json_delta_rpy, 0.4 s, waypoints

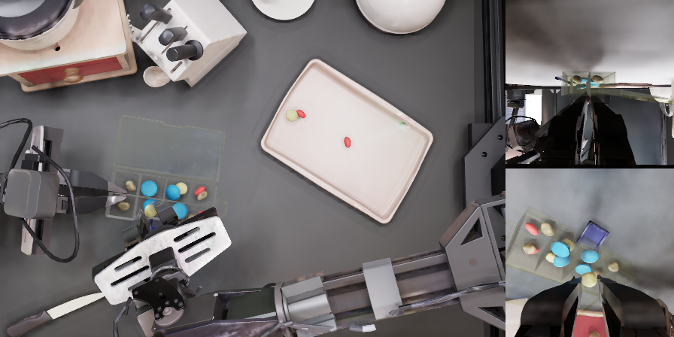R -31 70 50, 38 17 -91, -44 90 -1, 14. L -4 114 37, -9 -90 -44, 100 -10 0, 0. Camera -2 19 702, 4 -12 -99, -1 -99 12

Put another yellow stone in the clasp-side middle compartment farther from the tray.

{"right": {"position": {"x": -2.0, "y": 4.3, "z": 2.8}, "rotation": {"roll": 0.2, "pitch": -0.5, "yaw": 0.4}, "grip": 0.00}, "left": {"position": {"x": 1.3, "y": 9.7, "z": -10.5}, "rotation": {"roll": 2.4, "pitch": 0.1, "yaw": 0.4}}}
